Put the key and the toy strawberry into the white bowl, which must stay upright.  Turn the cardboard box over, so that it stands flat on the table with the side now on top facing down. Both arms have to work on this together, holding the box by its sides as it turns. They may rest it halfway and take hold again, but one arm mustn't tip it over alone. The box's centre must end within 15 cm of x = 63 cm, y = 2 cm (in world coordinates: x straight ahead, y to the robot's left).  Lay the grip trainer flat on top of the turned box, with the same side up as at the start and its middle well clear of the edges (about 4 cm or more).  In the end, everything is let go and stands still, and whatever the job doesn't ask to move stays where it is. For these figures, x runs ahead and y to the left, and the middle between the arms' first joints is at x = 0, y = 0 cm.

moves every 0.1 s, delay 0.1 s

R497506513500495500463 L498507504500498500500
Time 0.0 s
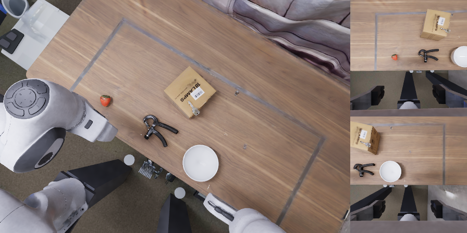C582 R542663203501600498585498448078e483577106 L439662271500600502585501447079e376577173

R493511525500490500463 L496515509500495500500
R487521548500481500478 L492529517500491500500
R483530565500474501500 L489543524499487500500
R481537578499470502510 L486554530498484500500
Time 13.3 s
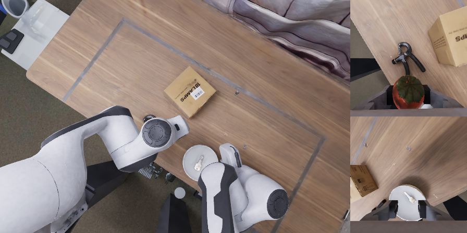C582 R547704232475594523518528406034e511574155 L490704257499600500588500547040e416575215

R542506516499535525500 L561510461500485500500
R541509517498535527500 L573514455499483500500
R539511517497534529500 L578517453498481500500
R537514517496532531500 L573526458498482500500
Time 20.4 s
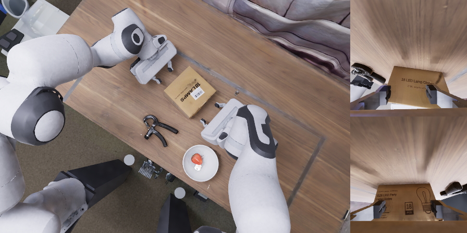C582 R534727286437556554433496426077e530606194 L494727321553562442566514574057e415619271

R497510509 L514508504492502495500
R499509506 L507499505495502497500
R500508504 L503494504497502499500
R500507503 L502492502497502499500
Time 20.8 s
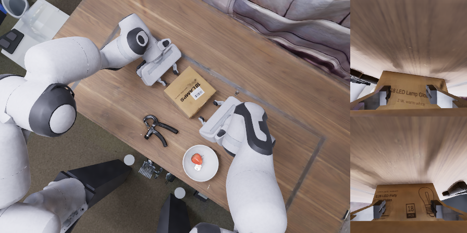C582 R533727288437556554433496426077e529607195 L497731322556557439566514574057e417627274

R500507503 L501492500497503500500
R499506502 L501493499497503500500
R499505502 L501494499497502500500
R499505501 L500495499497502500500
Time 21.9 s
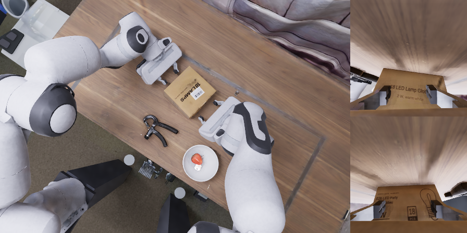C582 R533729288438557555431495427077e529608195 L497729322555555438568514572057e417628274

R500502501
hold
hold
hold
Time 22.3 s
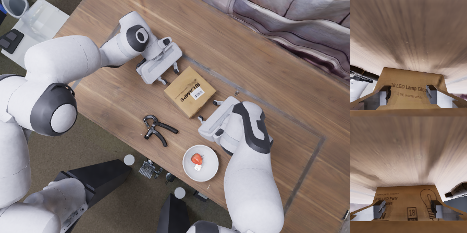C582 R533729288439557555431496428077e529608196 L497729322555554437568514572057e416628274

hold
hold
hold
hold
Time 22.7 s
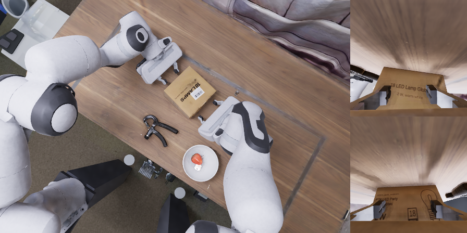C582 R533729288439557555431496428077e529608196 L498729322555554437568515572057e417629274

hold
hold
R496501504 L506501496500501501460
R492502508 L511502493500501501460
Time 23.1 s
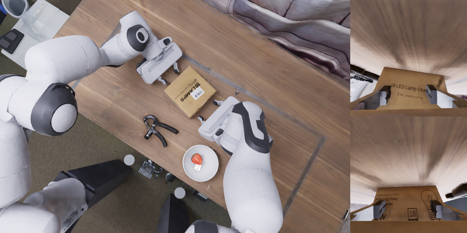C582 R533729288439557555431496427077e528608196 L498729322555554436568516572041e417629274

R490503510500501500500 L514502491501501500467
R490503511 L515504491501502500488
R492502509 L512504494501501501508
R493501508 L510505495
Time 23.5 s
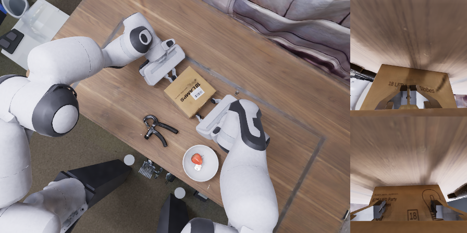C582 R530730291440558555431497428077e527609197 L501729319553554435569516570004e418629274

R494501507 L509504496
R494501507 L509505495
R492501508 L511505493
R491500508 L511505493
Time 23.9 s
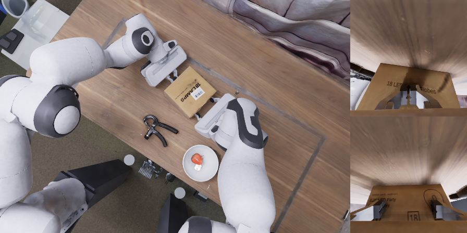C582 R530730292440558555431497428077e527610198 L502729319553554434569517570004e418629274

R491500508 L511505493
R492500507 L511505493
R492500507 L511505493
R492500507 L510505494
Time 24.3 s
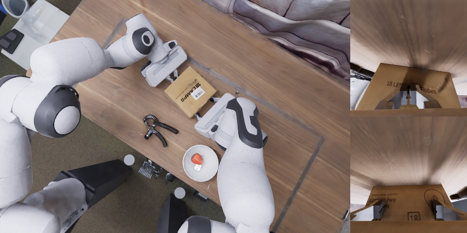C582 R530730292441558555431498428077e526610198 L502729318553554434569517570004e419629274

R491499507 L509505494
R491499507 L509505494
R491499506 L509505494
R491499506 L509505494
R491499506 L509505494
R491499506 L509504494
R490499506 L508504493
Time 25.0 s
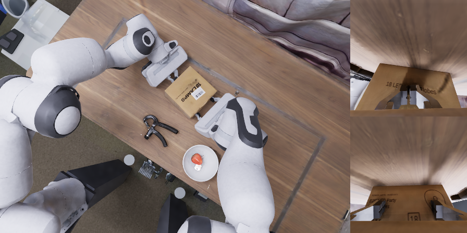C582 R530731292441559555431498428077e526610198 L502729318553554435569516570004e419629274

R490499506 L508504493
R491499506 L508504493
R491499506 L508504493
R491499506 L508504493
R491499506 L508504493
R491499506 L508504493
R491499506 L508504493
R491499506 L508504493
R489497507 L509502492
R488494509 L510499491
R488488509 L511493491
R488482509500500503500 L511487491
R488476509504500500500 L511480491504500496500
R488470509508499497500 L510474490506500492500
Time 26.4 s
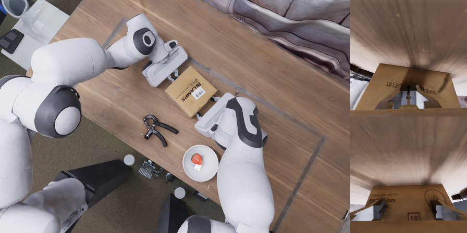C582 R531730293442559556430498429077e526609198 L503729319554555436569516571004e419628274

R489465509513499494500 L510468489509500487500
R488461507517498492500 L508465487511501483500
R487458505520497490500 L508464485512501480500
R487457504522497488500 L507465483513501478500
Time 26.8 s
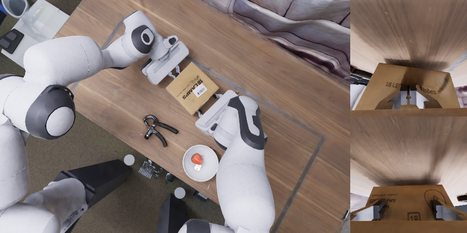C582 R532725296447557564430514430077e526607196 L504722322560555442569500572004e416624273

R487458503524496486500 L507467483515501477500
R487459503525495485500 L507470483516502476500
R487461502527494483500 L507473483517503474500
R487463502528494482500 L508476483518503473500
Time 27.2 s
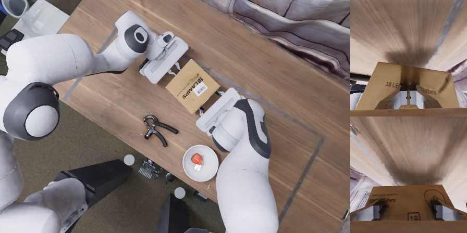C582 R534719298456549575435540435077e526604194 L505715323571549450567474569004e411618272

R486465502530492482500 L509479484519503471500
R485466502533490482500 L509480485520504470500
R485468502535487482500 L510482486520506468500
R485470502536486481500 L512483488520508466500
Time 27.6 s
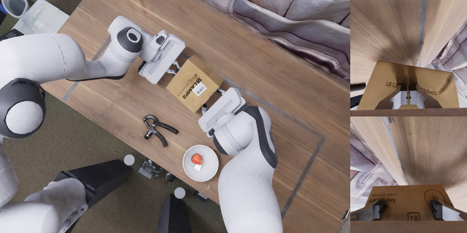C582 R535713300460535585449568448077e527603192 L505710323581538455558444559004e405618273

R486474502536484480500 L514487489520510465500
R486479502536484479500 L515489490520512463500
R486483504536483478500 L516490492521513462500
R486487504536483476500 L516492494522514462500
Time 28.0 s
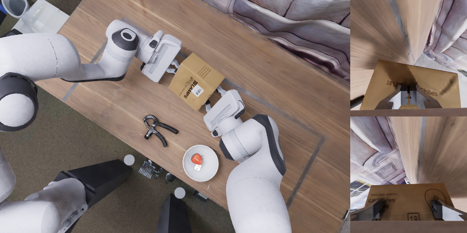C582 R535708300455516588472591469077e530604192 L506708323586522453543419539004e400623276

R487489506535482474500 L516493495523514463500
R488491507534482473500 L516493495525515464500
R488492507532481472500 L516492495526516465500
R488493507531481471500 L516492494527517466500
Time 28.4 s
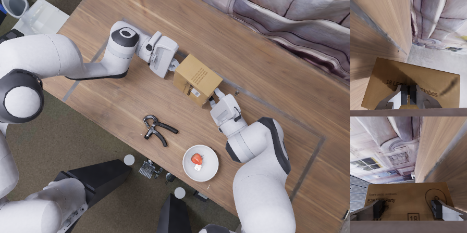C582 R536706301445502583501600498077e533608194 L507708324584508446518403514004e399633279

R487494507530481469500 L515491494528518467500
R487496506528481468500 L516492494529519468500
R488498505526480467500 L516493494531520470500
R488501504525480467500 L517493494531521472500
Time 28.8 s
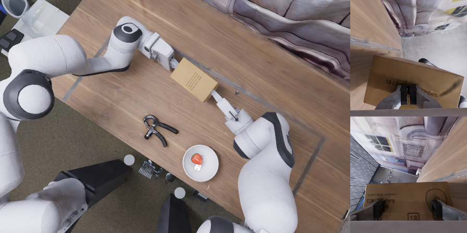C582 R536705302433500574530592527077e535612195 L507708325576503435491402484004e402643280

R488505503523481466500 L516496493532521474500
R489508503521483466500 L515498492532521476500
R489512503519485466500 L514502491532520478500
R489514503518487466500 L513504490531519479500
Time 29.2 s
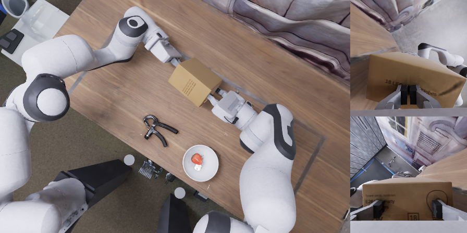C582 R535706302424509564551569551077e534614197 L508710326565513425468415458004e408650280

R489516503516488465500 L513505490531519481500
R489516503514489465500 L512505489531519483500
R490516503512490465500 L511506488530519486500
R491515503510491466500 L512507487530518488500
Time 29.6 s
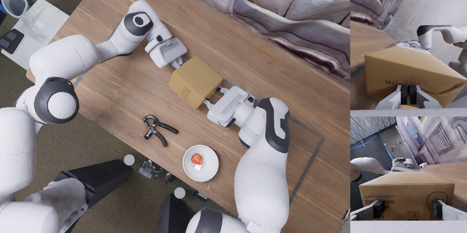C582 R534713301423526559564541565077e530614199 L508715327557529423451437440004e412652279

R492514503508493468500 L513510486530516490500
R493512503507495470500 L512511484530515492500
R492511501507496473500 L511511482527514493500
R491510500506497476500 L509511479524513494500
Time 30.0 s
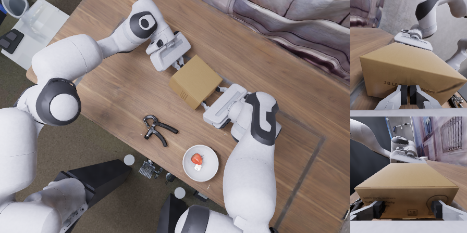C582 R535721302432545557569515571077e526614201 L509721329553547429442460429004e414649279

R491508498505498482500 L507512478518511496500
R491506498504498488500 L505513479513509498500
R493506497503499494500 L503514481508508498500
R495509496502499497500 L502515484504506498500
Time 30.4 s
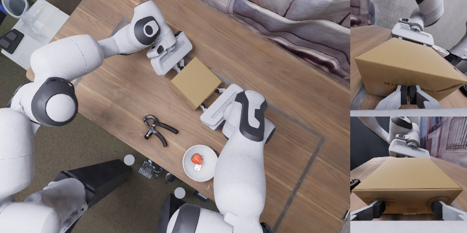C582 R535726301438553558569501572077e523614202 L508727328551556434437472427004e413646279

R496507497 L504509485502506498500
R497506497 L506504486502505498500
R497505497 L507503486501505498500
R497505497 L507503486501505498500
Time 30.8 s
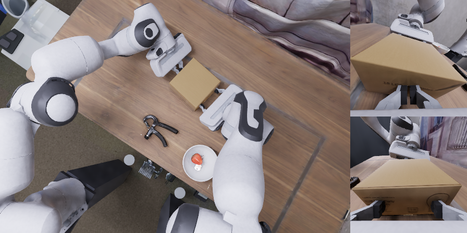C582 R534727301439553558569500573077e522614202 L508729328550556435437472428004e413646279

R497504497 L507503486501505498500
R497504497 L507503487501505498500
R497504497 L507503487501505498500
R497504497 L507503487501505498500
R497503497 L507503487501505498500
R497503497 L506503487501505498500
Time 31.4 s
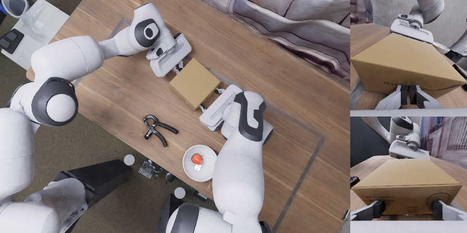C582 R534727301439553558569500573077e522614202 L508729328550556435437472428004e413646279

R497503497 L506503487501505498500
R497502497 L506503487501505498500
R497502497 L506503487501505498500
R497502498 L506503487501505498500
R497502498 L506503487501505498500
R498502498 L506503487501505498500
R498502498 L506503487501505498500
R498502498 L506503487501505498500
R498502498 L506503487501505498500
R498502498 L506503487501505498500
R506499490 L498500494501505498531
R513496483 L490497502501505498531
R523491473 L481488509502504499520
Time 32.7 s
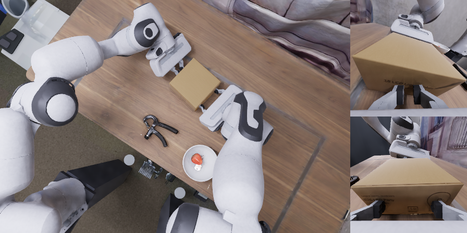C582 R535728300439553558569500573077e523614202 L507729328550557435437472428034e413645279

R533484465 L473479517503504500500
R544467454 L466456517509503506500
R549451445 L462435514514502511500
R551437439 L462423492519502518500e472394476
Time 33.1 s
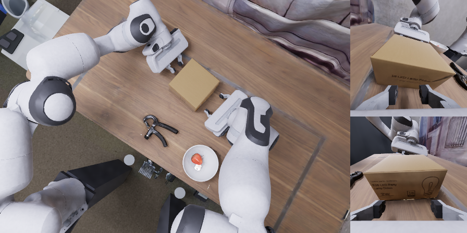C582 R544727293440554558569499572077e526611199 L502723334549560437438474426035e411638278

R548431435 L462421470523500524500e474372458
R541433437 L465442440525498526500
R535439439 L465466417525497527500
R527448446498500503500 L464491401523496526500
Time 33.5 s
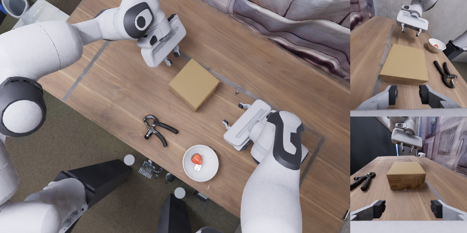C582 R558711280440554559569497573077e529601189 L500701328538580454444481420035e407613269

R521456452498500503500 L460507393522496525500
R515465461498500503500 L458513396522495523500
R511471467498500503500 L458511402523495522500
R506479474497500503500 L460511414523495521500
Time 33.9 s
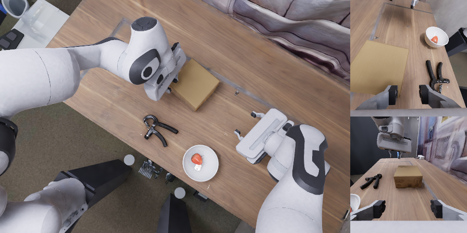C582 R565702271440553560569497572077e529594183 L497704295520595474451486414035e410590249

R503484478497500503500 L462511423523494519500
R502487481497500503500 L465515440520494516500
R501488483498500503500 L467519454518495514500
R502488483498500503500 L470519472514496510500
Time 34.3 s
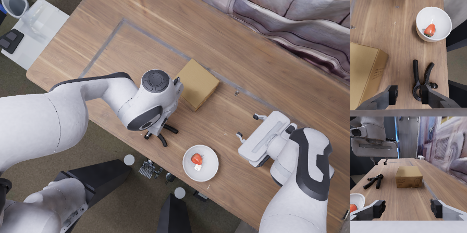C582 R565701270440553559569497572077e529593181 L494708277507599490455494411035e414583237

R502487484498500503500 L473519484511496508500
R503487484498500503500 L476512494507497505500
R503487484498500502500 L479507500504497503500
R503487484498500502500 L481502503503498502500
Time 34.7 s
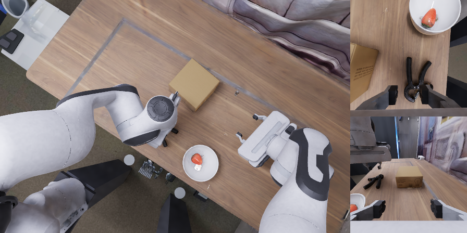C582 R564701270440553559569497572077e529593181 L492713272501600498457499410035e417582234

R503487484498500502500 L482501504502498501500
R503487484498500502500 L483501503
R503488484498500502500 L483501502
R503488485 L483501502
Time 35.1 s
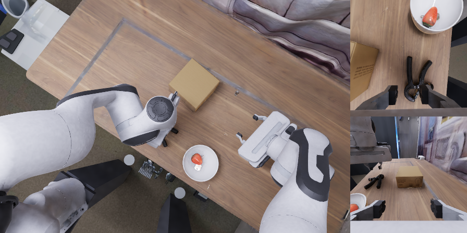C582 R565701269439554559569498573077e529592181 L491713272501600498457499410035e417582234

R502491489 L483501501
R500494493 L483501501
R499497495 L483501501
R499498495 L483501501
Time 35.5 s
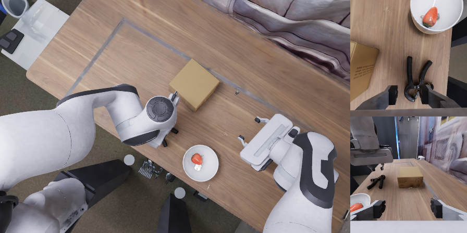C582 R565699267439553559569498572077e529591179 L491713272501600498457499410035e417582234

R499498496 L483501501
R500497496 L484500501
R500497496 L489499501
R500497496 L494498500
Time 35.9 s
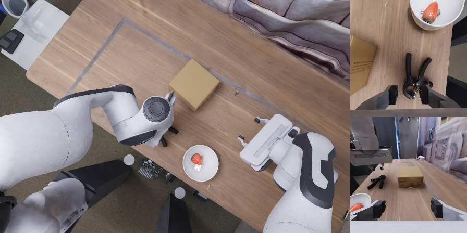C582 R565699267439553559569499572077e529591179 L488714273501600499458499409035e416581233

R500497496 L498498500
R500497496 L499498500
R500497497
R501498497
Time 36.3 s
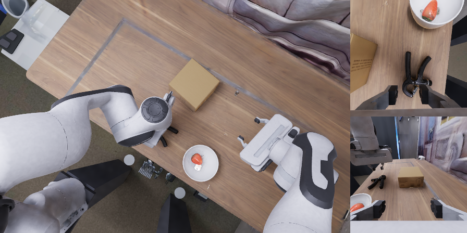C582 R565699267439553558569499573077e529591179 L487713273500600499458500409035e416581232

R501499498
hold
hold
hold
